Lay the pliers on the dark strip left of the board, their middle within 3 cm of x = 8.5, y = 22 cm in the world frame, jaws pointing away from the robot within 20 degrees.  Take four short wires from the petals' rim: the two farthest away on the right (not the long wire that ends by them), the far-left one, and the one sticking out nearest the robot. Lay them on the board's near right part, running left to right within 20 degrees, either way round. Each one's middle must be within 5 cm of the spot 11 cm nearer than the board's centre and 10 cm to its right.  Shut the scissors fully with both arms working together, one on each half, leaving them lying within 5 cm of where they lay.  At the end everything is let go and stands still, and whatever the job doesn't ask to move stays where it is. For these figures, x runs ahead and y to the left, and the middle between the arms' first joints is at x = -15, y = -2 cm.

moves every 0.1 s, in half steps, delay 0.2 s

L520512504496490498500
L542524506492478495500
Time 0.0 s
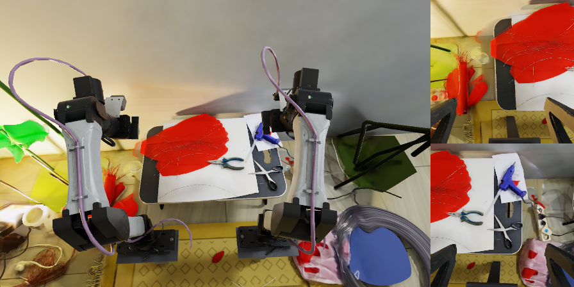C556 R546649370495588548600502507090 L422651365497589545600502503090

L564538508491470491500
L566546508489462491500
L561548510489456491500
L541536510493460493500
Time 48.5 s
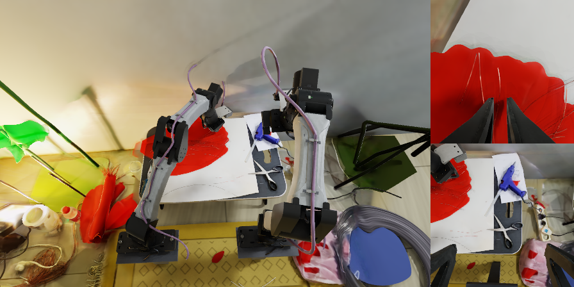C556 R546649370495588548600502507090 L494720419517598513563500423013

L498502498
L498508498
L498512498
L498516498
L498516496
L498516498
L498518496
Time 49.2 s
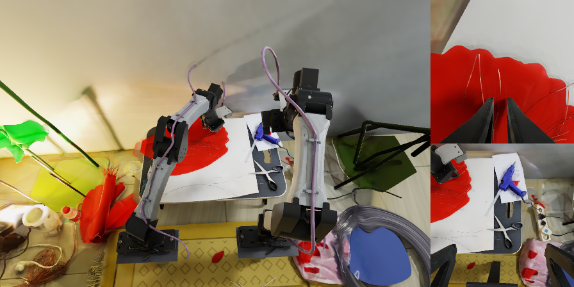C556 R546649370495588548600502507090 L495721419517598514563500423013

L498518496
L497520494
L497522494
L497522494
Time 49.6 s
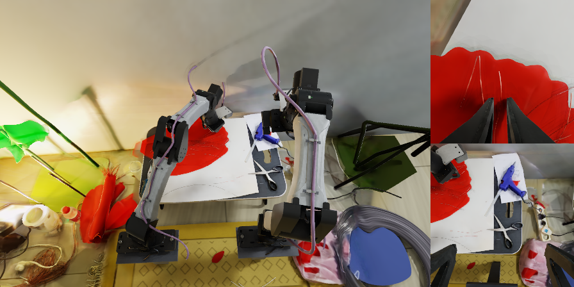C556 R546649370495588548600502507090 L495722419517597514563500423013

L498520496
L496520496
L498518496
L497520494
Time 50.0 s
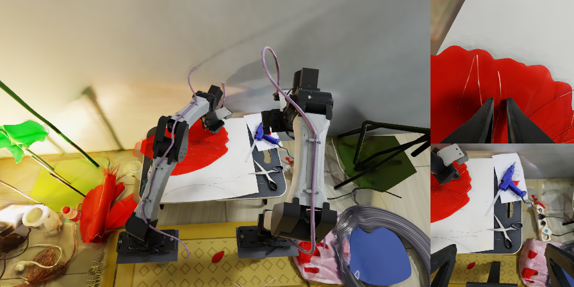C556 R546649370495588548600502507090 L495723420517597515563500423013

L497522494
L497524492
L500500500500500500500
hold
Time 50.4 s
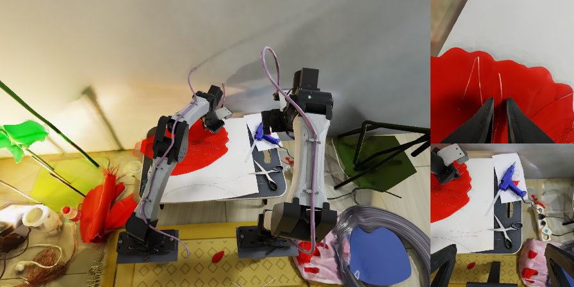C556 R546649370495588548600502507090 L495723420518597515563501423013

hold
hold
L500500500500500500487
L500500500500500500487
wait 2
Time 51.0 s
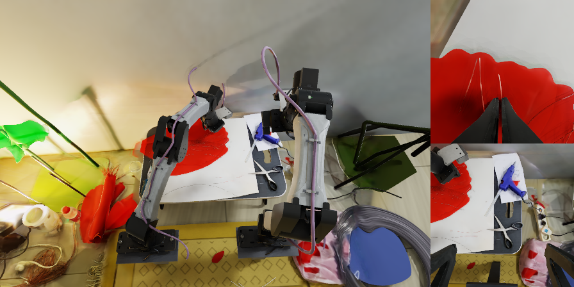C556 R546649370495588548600502507090 L495723420518597516563501423000

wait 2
L500486498
L500472498
L506454482
L511438467
L509446469
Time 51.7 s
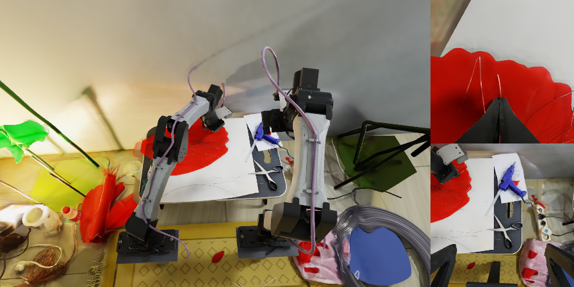C556 R546649370495588548600502507090 L495722420518597515564500423000

L512442481
L512446497508502497500
L510458499508502497500
L508462501506500499500
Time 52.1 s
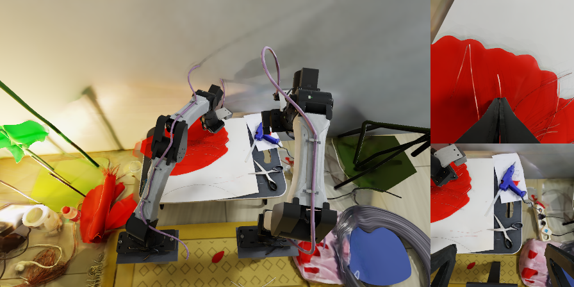C556 R546649370495588548600502507090 L495719416517598512564499423000

L508462501506500499500
L508462503508502499500
L506468505508502499500
L502480504
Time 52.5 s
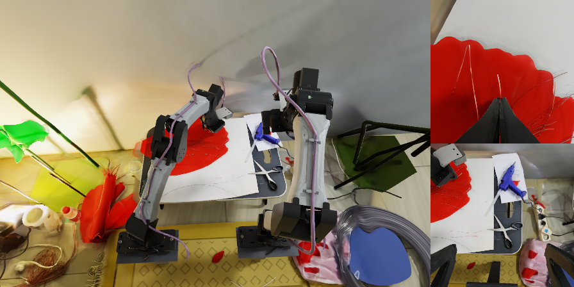C556 R546649370495588548600502507090 L496716416518597514564500423000

hold
L496514498
L496518498
L496516498
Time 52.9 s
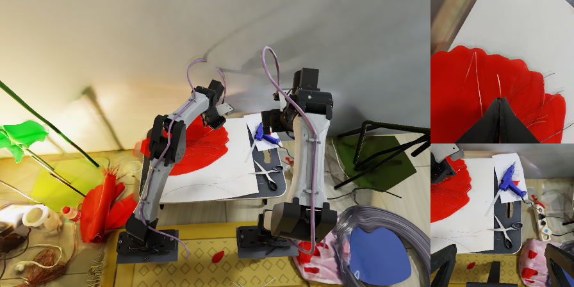C556 R546649370495588548600502507090 L496713416518597516564501423000

L496516498
L496516498
L498516496
L498514498
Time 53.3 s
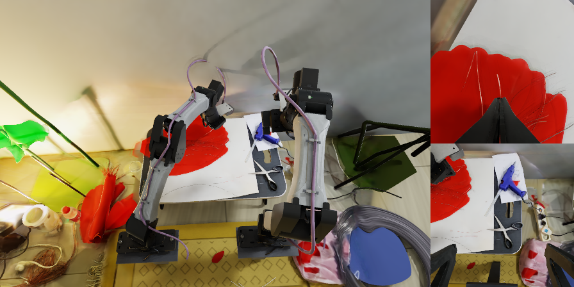C556 R546649370495588548600502507090 L496713416518597517564501423000

L498514498
L500510500
L500510500
L500510500
L500506500
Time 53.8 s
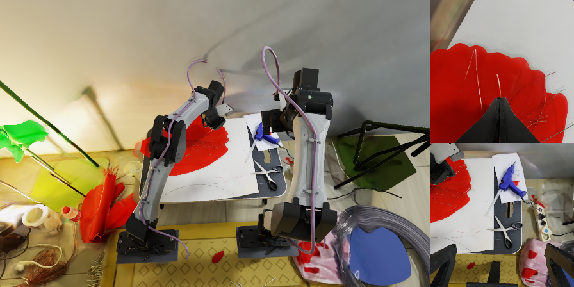C556 R546649370495588548600502507090 L495714416517597515564501423000

hold
hold
hold
L510486475500510498500
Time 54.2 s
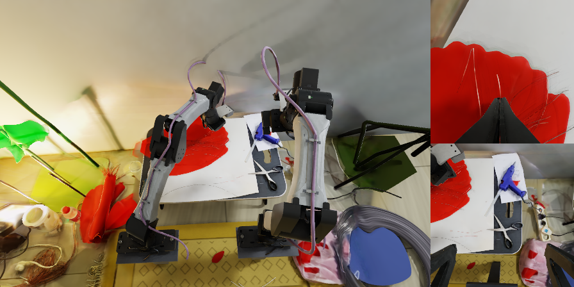C556 R546649370495588548600502507090 L495715416517597515564501423000

L519476447500520500500
L519470449500518498500
L533444449509524495500
L537430449513526489500
L538434433513530489500
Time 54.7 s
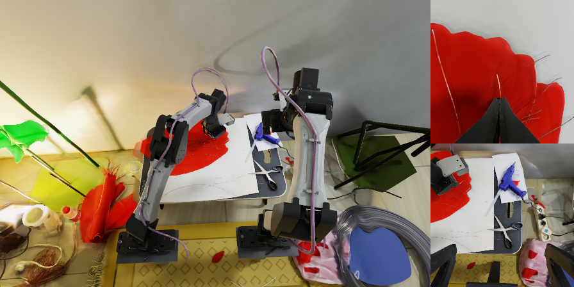C556 R546649370495588548600502507090 L497719405515599508556499417000

L534444453511522489500
L538454453511524489500
L539462447509524489500
L537466429507528491500
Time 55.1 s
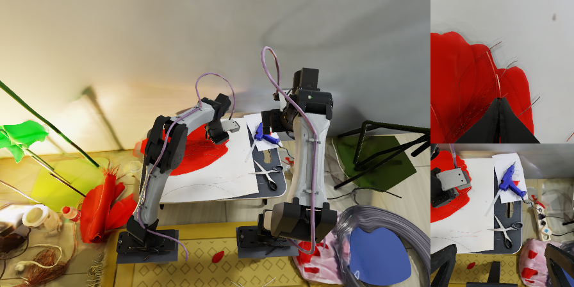C556 R546649370495588548600502507090 L500715397516598508546499411000

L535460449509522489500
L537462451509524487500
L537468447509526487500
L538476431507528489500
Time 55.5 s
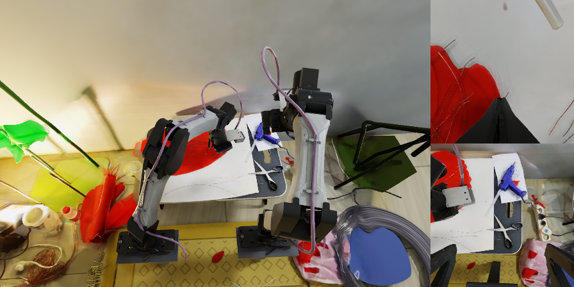C556 R546649370495588548600502507090 L504716384517598505533499406000

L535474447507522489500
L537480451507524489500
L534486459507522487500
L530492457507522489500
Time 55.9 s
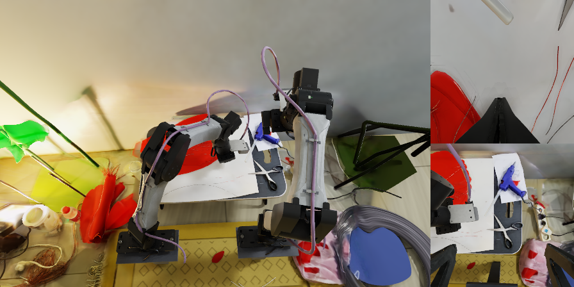C556 R546649370495588548600502507090 L508718374517598502521499402000

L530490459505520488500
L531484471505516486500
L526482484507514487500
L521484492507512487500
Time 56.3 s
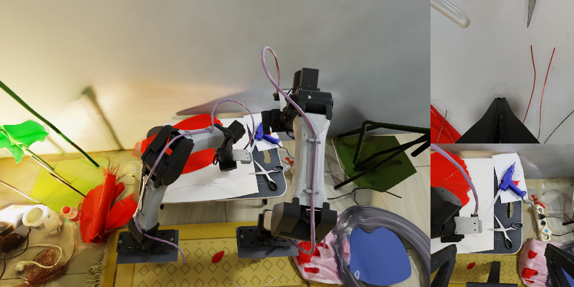C556 R546649370495588548600502507090 L509722367516599500512498401000

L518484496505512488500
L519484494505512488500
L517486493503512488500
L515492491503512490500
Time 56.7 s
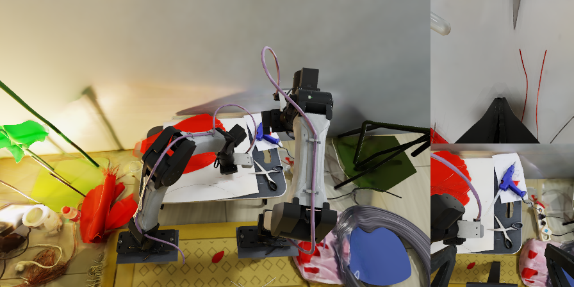C556 R546649370495588548600502507090 L510724366518598501506500400000

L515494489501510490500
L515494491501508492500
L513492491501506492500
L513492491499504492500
